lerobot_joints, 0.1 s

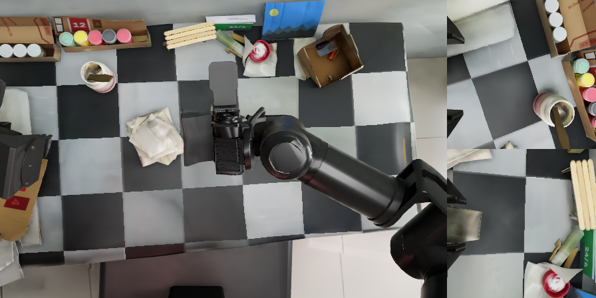R joints -26 -33 60 -103 -108 30 -77, 377 -81 89, 29 -2 -96, -3 -100 1, 42. L joints -26 68 -46 -111 94 62 30, 374 302 136, 27 -11 -95, -38 -93 0, 74. Camera 301 -29 872, 1 -7 -100, -10 -99 7
{"right_j1.pos": -25.6, "right_j2.pos": -32.6, "right_j3.pos": 60.3, "right_j4.pos": -102.5, "right_j5.pos": -107.8, "right_j6.pos": 29.6, "right_j7.pos": -77.3, "right_grip.pos": 41, "left_j1.pos": -26.0, "left_j2.pos": 67.8, "left_j3.pos": -45.9, "left_j4.pos": -110.9, "left_j5.pos": 94.4, "left_j6.pos": 61.7, "left_j7.pos": 30.2, "left_grip.pos": 71}

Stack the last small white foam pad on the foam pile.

{"right_j1.pos": -26.4, "right_j2.pos": -27.4, "right_j3.pos": 61.9, "right_j4.pos": -101.2, "right_j5.pos": -107.3, "right_j6.pos": 28.9, "right_j7.pos": -79.9, "right_grip.pos": 30, "left_j1.pos": -26.0, "left_j2.pos": 67.8, "left_j3.pos": -45.9, "left_j4.pos": -110.9, "left_j5.pos": 94.4, "left_j6.pos": 61.7, "left_j7.pos": 30.2, "left_grip.pos": 72}
